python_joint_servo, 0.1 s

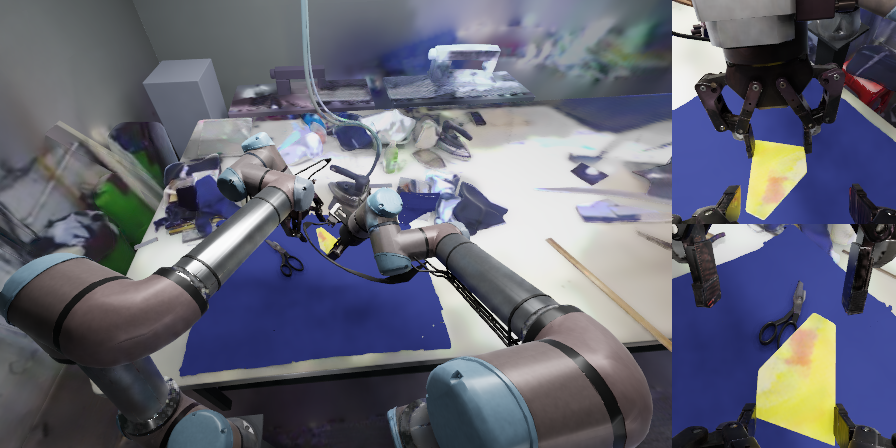R joints 98 -94 119 -136 -69 137, 470 -17 224, 28 38 -88, 81 -58 0, 64. L joints 62 -78 88 -96 -119 -76, 496 46 284, -26 -41 -87, -78 63 -6, 87. Camera -103 14 969, 67 -4 -74, -8 -100 -2
right.servo_j([1.703, -1.645, 2.085, -2.368, -1.212, 2.395])
right.gripper.move(0.064)
left.servo_j([1.087, -1.369, 1.533, -1.679, -2.084, -1.335])
left.gripper.move(0.087)

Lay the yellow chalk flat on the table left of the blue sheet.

right.gripper.move(0.054)
left.servo_j([1.075, -1.319, 1.506, -1.669, -2.121, -1.397])
